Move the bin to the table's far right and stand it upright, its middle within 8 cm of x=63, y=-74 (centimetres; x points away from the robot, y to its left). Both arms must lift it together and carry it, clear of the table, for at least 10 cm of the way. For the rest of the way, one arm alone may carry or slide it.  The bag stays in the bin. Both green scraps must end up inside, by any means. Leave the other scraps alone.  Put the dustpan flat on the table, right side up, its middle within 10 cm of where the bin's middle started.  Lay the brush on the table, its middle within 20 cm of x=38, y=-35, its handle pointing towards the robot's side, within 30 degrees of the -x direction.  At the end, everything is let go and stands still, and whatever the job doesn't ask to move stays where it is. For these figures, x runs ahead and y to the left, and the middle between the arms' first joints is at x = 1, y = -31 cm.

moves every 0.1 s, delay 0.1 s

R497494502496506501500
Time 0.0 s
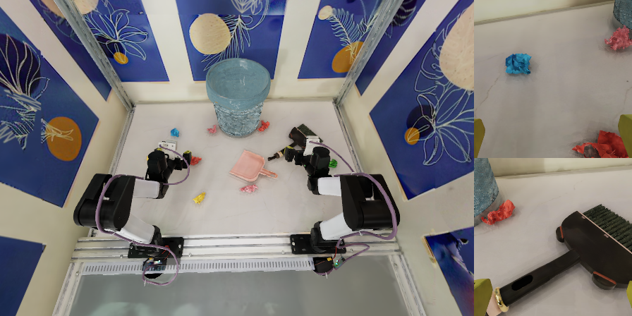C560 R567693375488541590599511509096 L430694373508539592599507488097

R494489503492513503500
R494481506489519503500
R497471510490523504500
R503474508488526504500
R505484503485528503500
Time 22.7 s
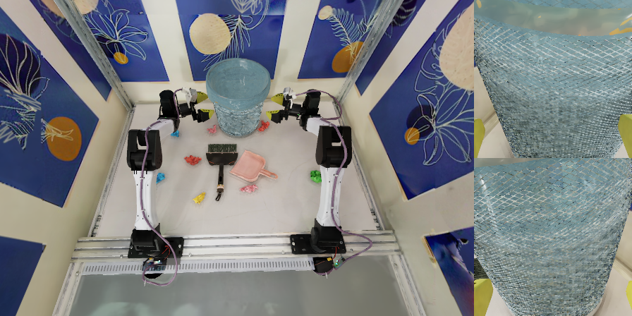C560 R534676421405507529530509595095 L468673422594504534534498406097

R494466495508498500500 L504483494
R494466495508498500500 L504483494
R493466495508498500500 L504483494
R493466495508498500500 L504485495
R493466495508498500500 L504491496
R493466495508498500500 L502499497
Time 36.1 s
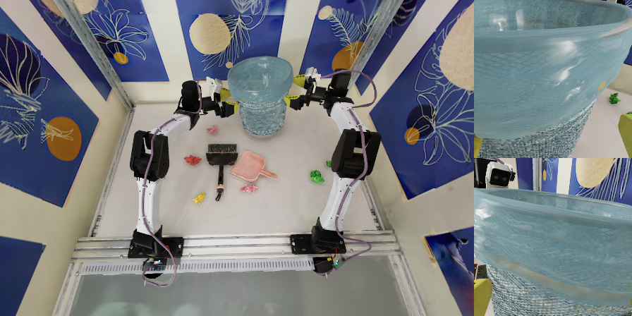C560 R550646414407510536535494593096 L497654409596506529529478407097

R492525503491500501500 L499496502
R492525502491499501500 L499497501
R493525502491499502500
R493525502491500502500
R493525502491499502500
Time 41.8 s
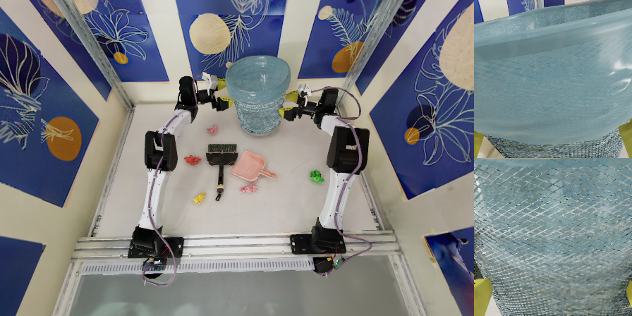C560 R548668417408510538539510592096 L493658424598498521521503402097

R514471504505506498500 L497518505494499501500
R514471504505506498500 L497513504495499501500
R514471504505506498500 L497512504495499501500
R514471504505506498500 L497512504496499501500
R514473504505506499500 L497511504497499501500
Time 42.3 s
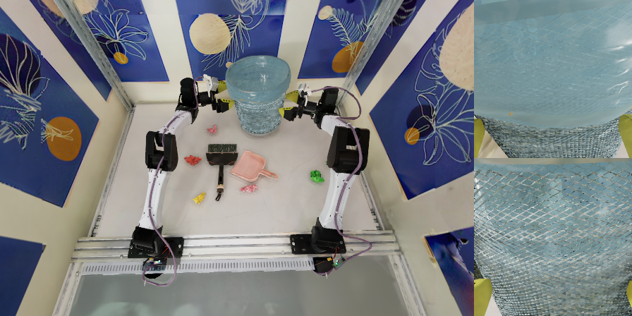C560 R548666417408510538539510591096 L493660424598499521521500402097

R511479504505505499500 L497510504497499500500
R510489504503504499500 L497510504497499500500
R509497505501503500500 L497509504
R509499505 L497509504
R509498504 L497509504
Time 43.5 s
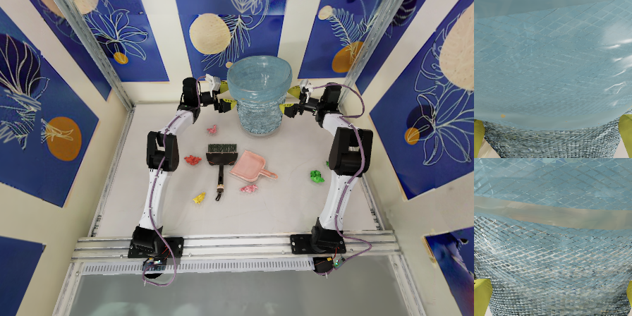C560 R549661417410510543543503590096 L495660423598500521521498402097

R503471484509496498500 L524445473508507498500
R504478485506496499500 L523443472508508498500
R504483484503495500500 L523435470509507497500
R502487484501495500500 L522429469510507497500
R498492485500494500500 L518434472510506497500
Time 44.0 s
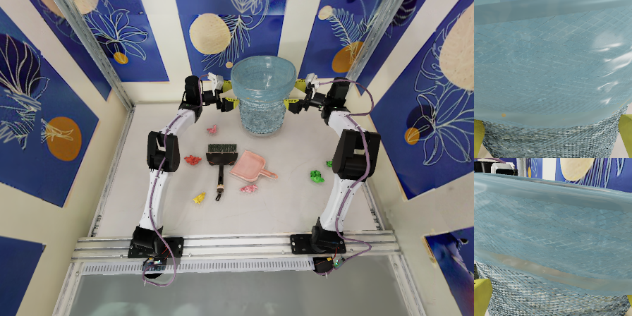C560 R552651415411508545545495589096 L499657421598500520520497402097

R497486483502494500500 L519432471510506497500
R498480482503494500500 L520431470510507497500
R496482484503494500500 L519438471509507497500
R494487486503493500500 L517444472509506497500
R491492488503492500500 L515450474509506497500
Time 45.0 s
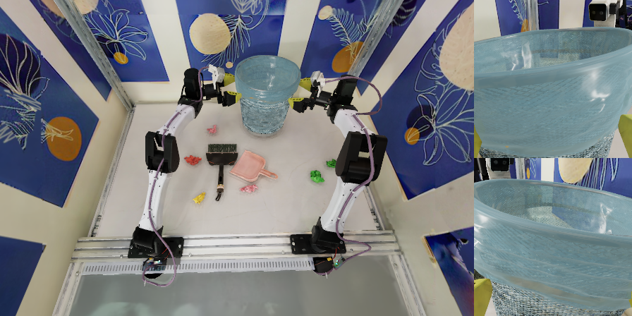C560 R555647413412510546546495589096 L501647419598499520520498402097

R489494490503493501500 L514459476509507498500
R489494490503493501500 L514459475509507498500
R489494490503493501500 L515459475509507498500
R489494490503493501500 L514460476509507498500
R489494490503493501500 L514460476509507498500
R490494490503493501500 L514459476509507498500
R490494491503493501500 L514459475509507498500
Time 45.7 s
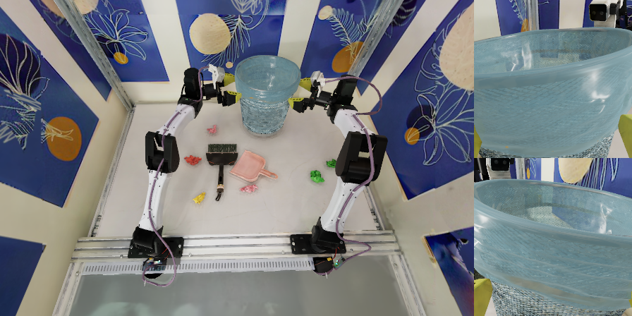C560 R555647413412510546546495589096 L500646419598499520520497402097

R491495492503494500500 L515459475510507498500
R491495493503494500500 L515459474510507498500
R491495493502495500500 L515459474510507497500
R492495493502495500500 L515459474510508497500
R492495494502495500500 L516459473510508498500
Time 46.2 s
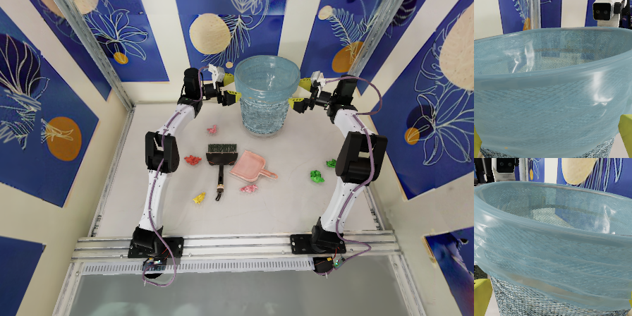C560 R555647412411509545544495589096 L500647420598499521521496402097

R487494491503493500500 L520461469510510498500
R483493489503491501500 L525464465510513498500
R482485488504491500500 L525462466510512498500
R482478488504491499500 L524459467509512498500
R481470487503491498500 L524454467508512498500
R479463486503491497500 L523450467508512498500
R477460484504491496500 L522447466509512498500
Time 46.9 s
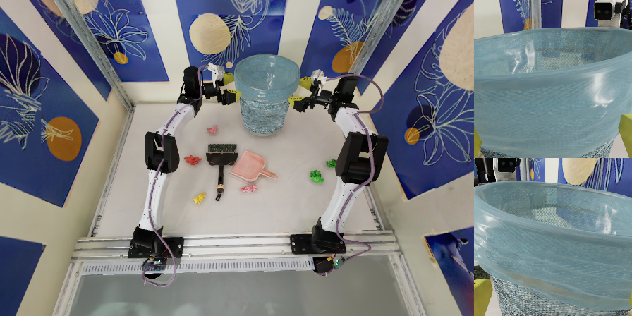C560 R555644412411511544544496590096 L500644420598499521521495402097

R475462482503491496500 L521448466508512499500
R476473484502491497500 L522458467507512499500
R476484487502492499500 L522467468507512499500
R477494489501492500500 L523481470506512499500
R477496491501492500500 L523485470505512500500
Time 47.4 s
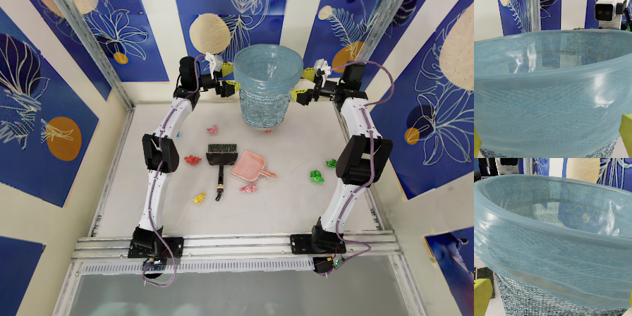C560 R554635410411513543542493590096 L500634419598498521521498402097

R478495491502492500500 L524484470506512499500
R478494491503492500500 L524483470506512499500
R478493492504493500500 L524483470507512499500
R478492492504493500500 L524483470507512499500
R478492492504493500500 L524483470507512499500
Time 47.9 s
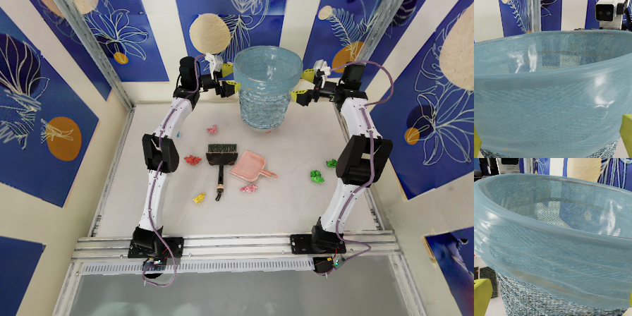C560 R554635409411514542542495591096 L499634419598499521521497402097

R486496488502494499500 L529484467507514499500
R494499483501496499500 L535485465508515498500
R503499475500498497500 L545485460509517498500
R512497470500500496500 L554485455510519497500
R520496467500502495500 L560486450510520497500
R522498465499502495500 L562487448510520496500
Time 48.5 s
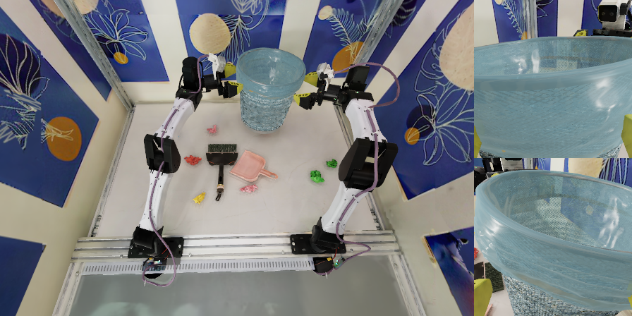C560 R558635404412517544544496590096 L504634417598498519519497402097

R520502464498502495500 L561489447509520496500
R518506464497502495500 L559493448508520496500
R516511464496503496500 L557500449507520497500
R516512463495503496500 L557505449505519498500
R516511463495503496500 L557505447505519498500
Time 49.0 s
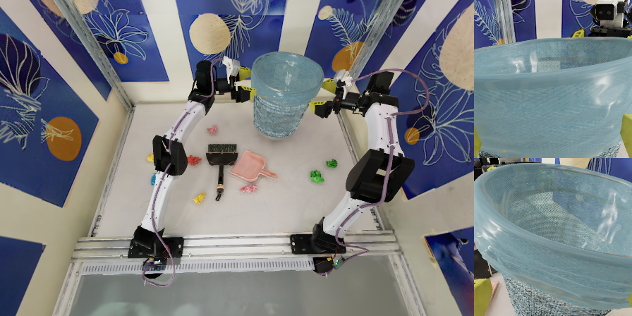C560 R571634391418524552552494585096 L517633409599495509509498400097

R516509463495502496500 L556503445506519497500
R515511463496502497500 L554503444507519496500
R513514462495502497500 L553505444507519496500
R509520465495501498500 L548508446507518496500
R506523468495500499500 L544509447508517496500
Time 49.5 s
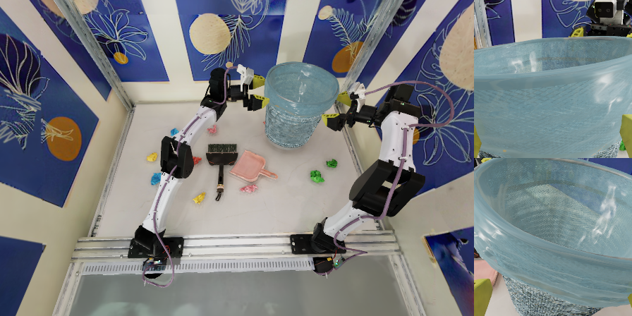C560 R581637379426533559561493579096 L530637401600494500500497400097

R502527479498498500500 L537514451508516496500
R499529488501497500500 L531515454508514496500
R495528493502496500500 L525509456510513495500
R494524496503496500500 L522501455511513495500
R493524493502497501500 L518493452510512496500
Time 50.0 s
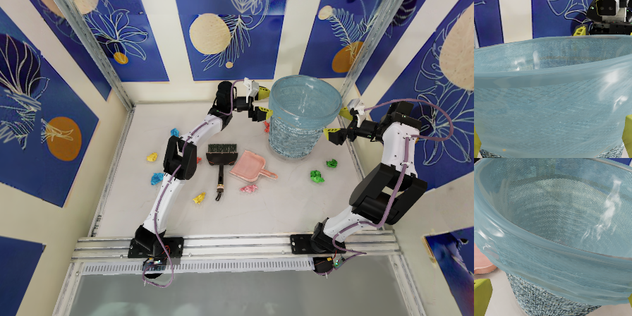C560 R584647372429537560562494578096 L534649397600493497496497400097

R493527490499498502500 L514490448507512497500
R493529486496499502500 L510494451504510499500
R495531484493500502500 L507502457501509500500
R500526486492501502500 L502501469501507500500
R506520489492502501500 L498498480501505500500
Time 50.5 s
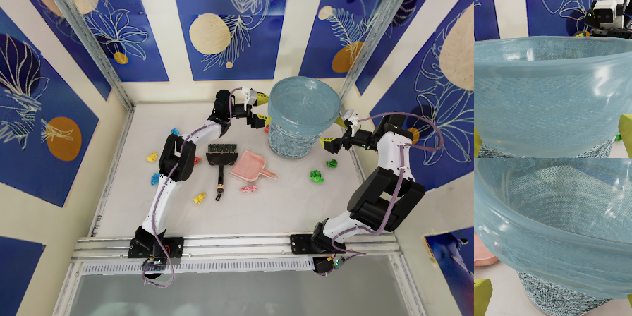C560 R582654368429538560562493578096 L533652392600491497497500400097

R510515491493503501500 L494495488501503500500
R512514491492503501500 L490487494
R511514491491503501500 L488483497503500498500
R514515490490503502500 L485479498504500498500
R516516490490504503500 L484479497503500498500
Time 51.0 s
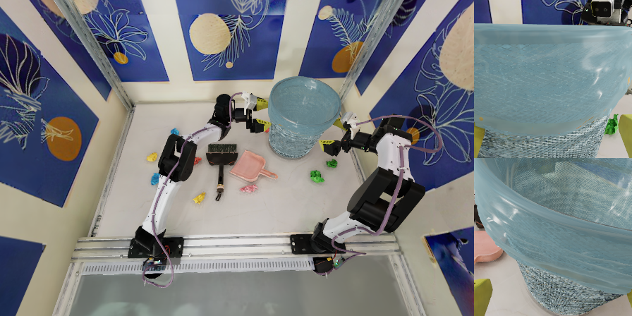C560 R582656367429539559561492579096 L532657389600493495495497400097

R518516491489503504500 L483477497503500498500
R518517491489503504500 L481475498504500498500
R518518492489502505500 L481474499504500498500
R516519492489502506500 L482475498504501498500
R513517493489502506500 L485477497504501498500
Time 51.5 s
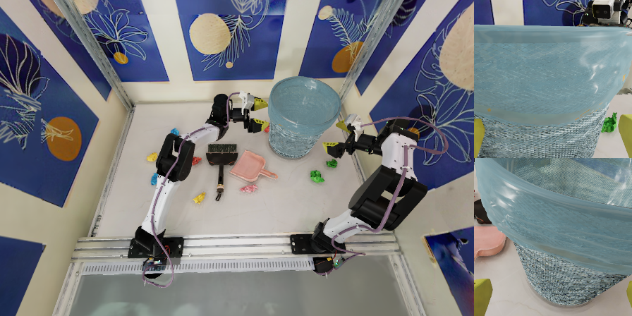C560 R586657365430540559561493579096 L530656390600493496496497400097

R510515494490502505500 L487479496503501498500
R508513495490503505500 L489480496503501498500
R509513496491503505500 L490480496503501498500
R509513496491503505500 L490479496504501498500
R509513496491503505500 L490479497503500498500
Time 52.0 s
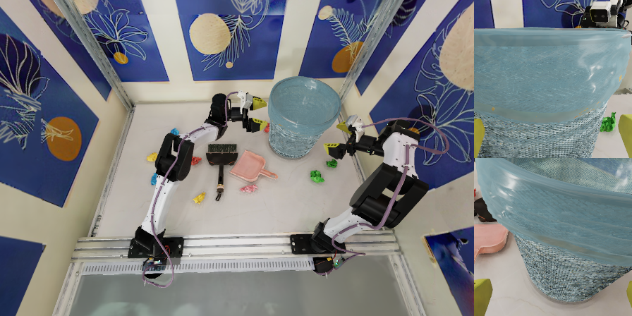C560 R586658364429540558561494579096 L529656390600493495495497400097

R509513496491503505500 L490480497503500499500
R509513496491503505500 L490480497503500499500
R509513496491503505500 L490480497503500499500
R507511496491502505500 L490480497503500499500
R504508496493501503500 L490481497503500499500
R501504497496500501500 L491483498503500499500
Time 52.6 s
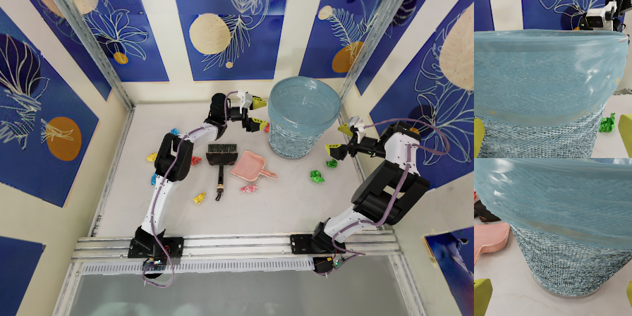C560 R588660364429540557563500578096 L528654389600492495495498400097

R500502497 L494490499
R501502498 L497498499
R501502498 L499502500
R501502498
R501503498
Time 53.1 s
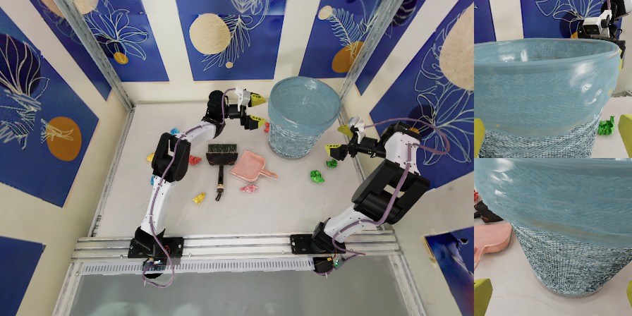C560 R588660363428541557563501578096 L526650389600492495495500400097

R501503499
R501503499
R501503499
R501503498
R501503498
R501503499
R501503499
R501503499
R500490490497501499500 L489503495499495501500
R499478482496501497500 L479505490497490503500
R498469475496502496500 L471503487498486504500
R491461472496501495500 L469494492501482503500
R483458470496501494500 L469494495502480504500
R480459472496500494500 L470501498501479504500
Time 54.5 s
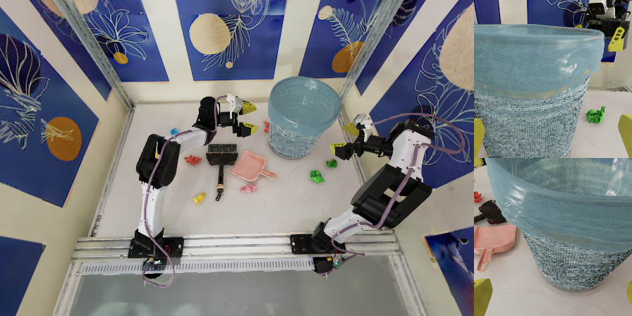C560 R589651359431544557564502577096 L517653382600497504504494400097

R473464479495501495500 L469508501499479505500
R468468486493501496500 L468512503498479506500
R464471491492502496500 L468512504498479506500
R463472496493503496500 L467512505498479506500
R464474500494504496500 L466512505498479506500
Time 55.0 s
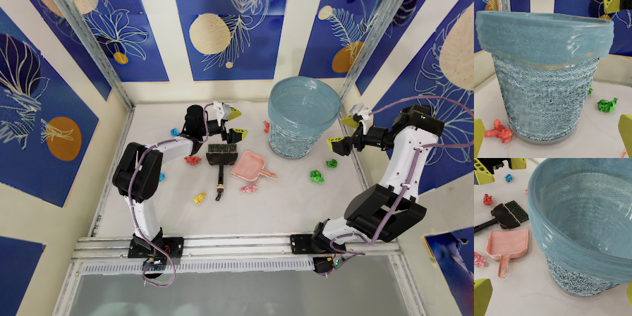C560 R578637354433550555563500578096 L505656378597504526526491404097

R467475505495505495500 L465513506498480507500
R469476512497506494500 L464513506498479507494
R470477518498507493500 L464514506498479507494
R471478520500508493500 L464515505497480507500
R473482526501508492500 L464515506497480507500
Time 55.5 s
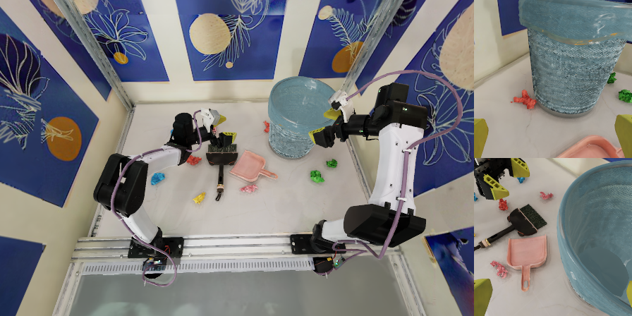C560 R563630354433557548562505579096 L493659377589512544545490411092

R476487533501509493500 L462515506497480507500
R478492539501509493500 L463515505497480508500
R480499545501509493500 L462516504497480508495
R480501548502509493500 L462516504497480508495
R481500548504509494500 L461516504497481508500
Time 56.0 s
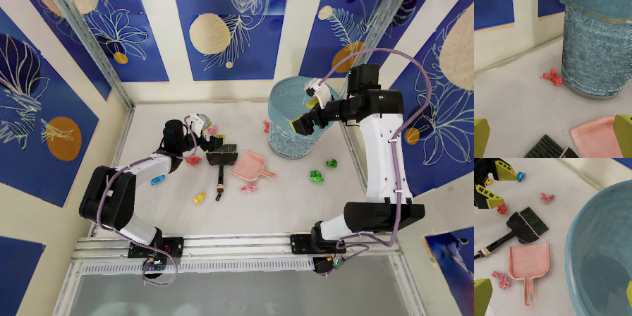C560 R548627363439565545563505578096 L478664377575522562565489425089

R483508545503510492473 L459517504497480508500
R486517540502511491473 L457517503497479508500
R490519535502510490486 L461516502497481508500
R497510528504509493500 L460516502497480508495
R502500523506508496500 L461515502497481508495
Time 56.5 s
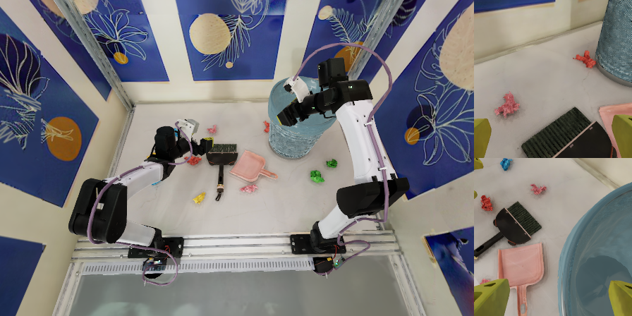C560 R539635373447574543567504575070 L464670376558531575581491442087

R504493519508506498500 L462515501497482508500
R502491517508504498500 L472511502498486506500
R501491516508504499500 L476509502498488506500
R501491515508504499500 L478508501499489506500
R500491515508503499500 L478508501499489505500
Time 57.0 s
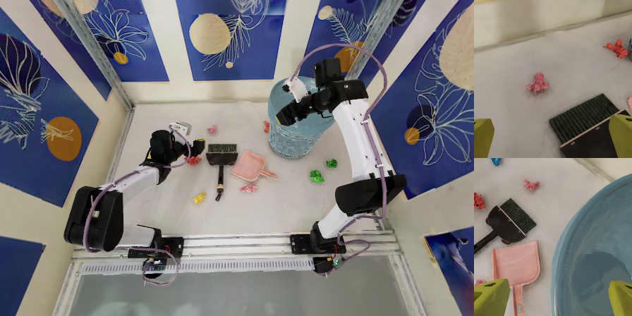C560 R540637374450575544569503572070 L454674376543538582589494456084

R500491515508503499500 L480507500499490505500
R500491515508503499500 L482506501499491504500
R500491515508503499500 L484505501500492504500
R500491515508503499500 L484505501500493504500
R500491515508503499500 L485506501500493504500
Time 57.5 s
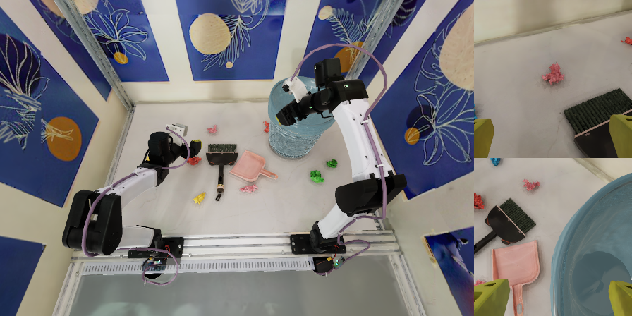C560 R540637375451575544569503572070 L448676375535541584593496463084

R499491513507502499500 L486504501500493504500
R499493510506501500500 L489503501500494503500
R499495507504501500500 L491501502501496503500
R499496505503501500500 L493501502501497502500
R500497504 L494501502501497502500
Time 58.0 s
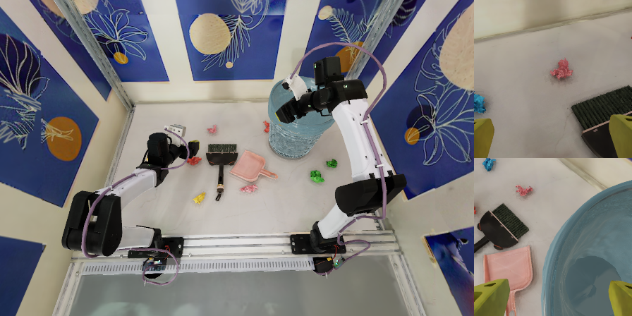C560 R540635377452573548570499571070 L446677375531542585594497467084

R499497504 L495501502501497502500
R499497503 L495501501501497502500
R499497503 L495501501501497502500
R499497503 L496501501501497502500
R499497503 L496501502501498502500
R499497503 L496501502501498502500
R499497503 L496501502501498502500
R499498502 L496500502501498502500
L496500502501498502500
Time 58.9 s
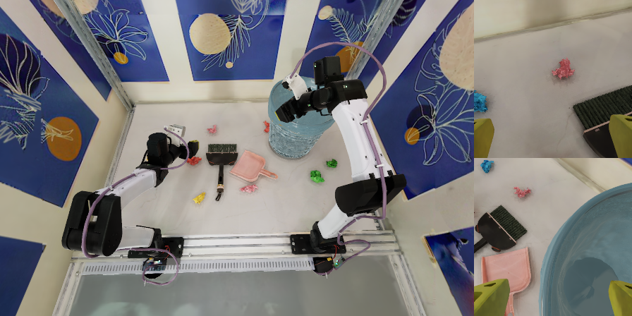C560 R540635378453573550571498570070 L445677375530542585595497467084

L496500502501498502500
L496500502501498502500
L496500502501497502500
L496500502501498502500
L496500502501498502500
L497500501
L497500501
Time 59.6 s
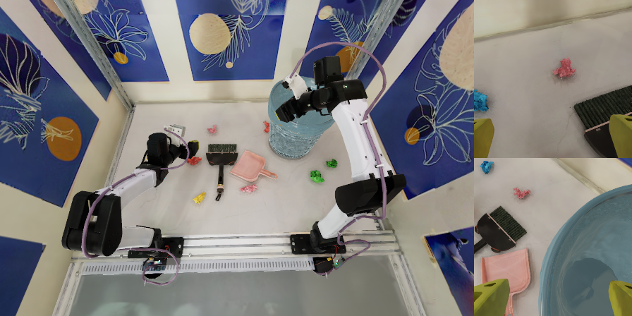C560 R540635378453573550571498570070 L445677375530542585595498468084

L497500502
L497500502
L497500502
L497500501
L497500501
L498500501
L498500501
L498500501
R498508497501499501500
R496517494502499502500
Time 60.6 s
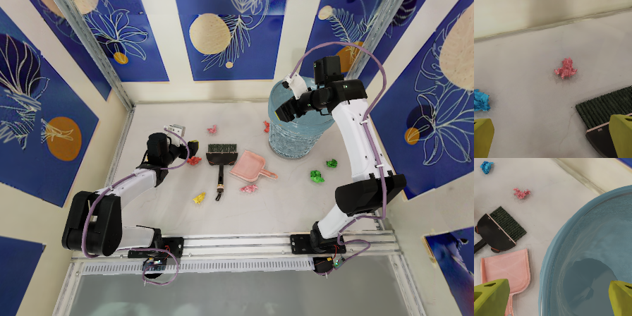C560 R540634378453572550571497570070 L445677375529542586595498469084

R496524493
R498519492
R499506495504499502500
R499503495505499502500
R499499495504499502460
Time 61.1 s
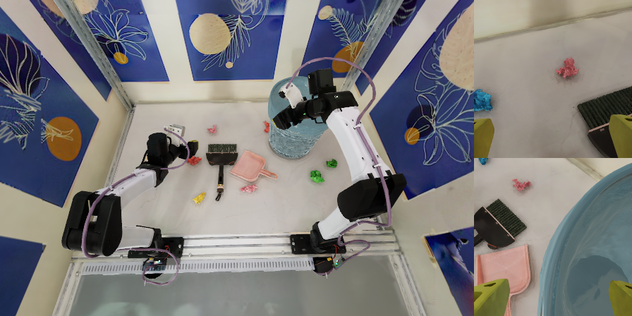C560 R539645378452573549571499571070 L444677375528543586595499469084

R500498493503499502460
R500495493502499502460
R500496492501499501469
R500496491501499501478
R500497491501499502491
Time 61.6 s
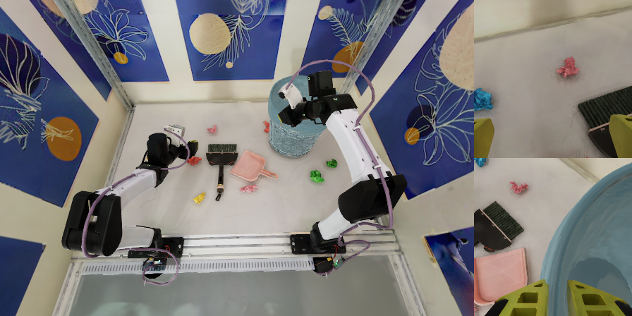C560 R539645379452572551571497570009 L444677375528543586595499469084

R500497491500499502492
R500497491500499502492
R513497493500501502492
R526496496500502501492
R535496500500503501492
R542497504500505501492
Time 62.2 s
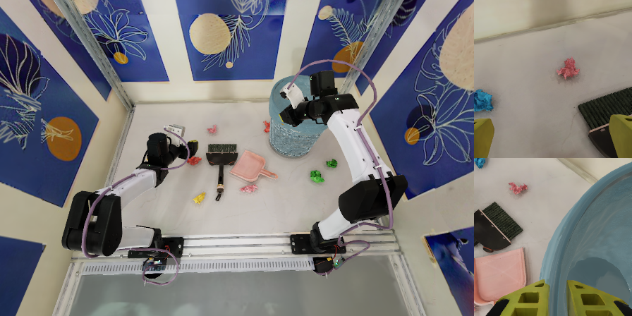C560 R542645380452571552572497570008 L444677375528542586595500469084

R540499510500505500492
R535500515499504500492
R528500522499503501492
R526501525500502501492
R524502526500502501492
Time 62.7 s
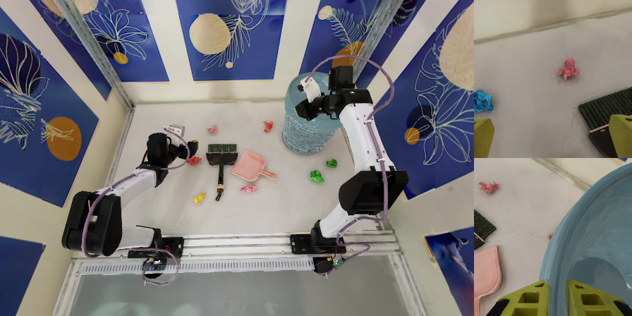C560 R556645387458571557579497562008 L444677375528542586595500469084

R524502526500502501492
R524503527500502501492
R524504528499503501492
R525504528499503501492
R526506529499503501492
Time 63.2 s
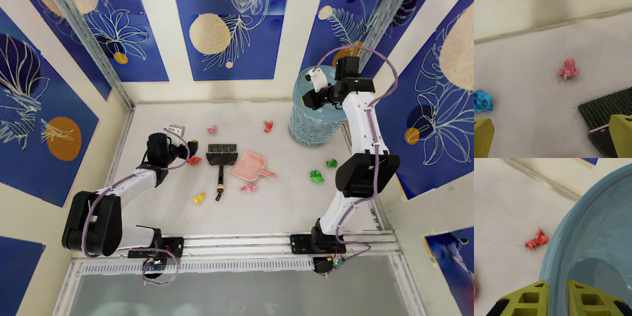C560 R565645400462571560582496557008 L444677375528542586595500469084

R527507528498504501492
R527508528498504501492
R520508517498503501492
R513508506497502501492
R508508497497500501540
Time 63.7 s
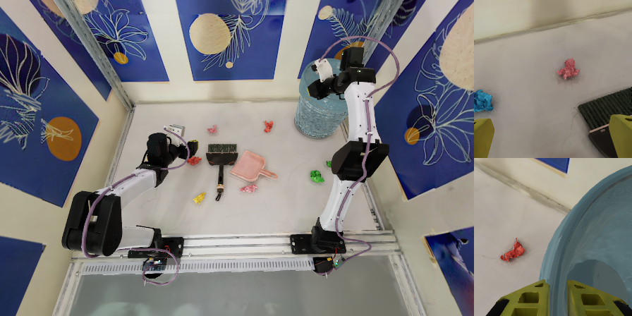C560 R572645413465570563585495552008 L444677375528542586595500469084

R507508496497500501540
R507508496497500501540
R506508496497500501524
R505508496497500501517
R505508496497500501506
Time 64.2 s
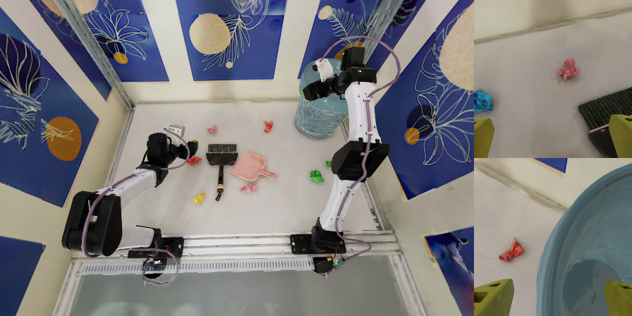C560 R573645413466570563585495552066 L444677375528542586595500469084

R505508496497500501500
R505508496497500501500
R505508496497500501500
R504490497504499506500
R502472498511498510500
R498452497519497513500
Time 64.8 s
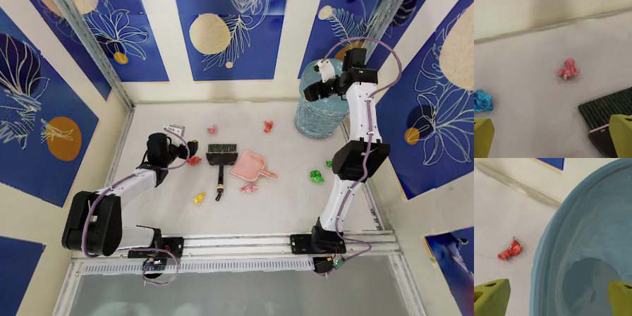C560 R575647413465570562586497551069 L444677375528542586595500469084

R494426496527497515500
R486427481524495511500
R481438469518493506500
R477455458511492502500
R482470468507493501500
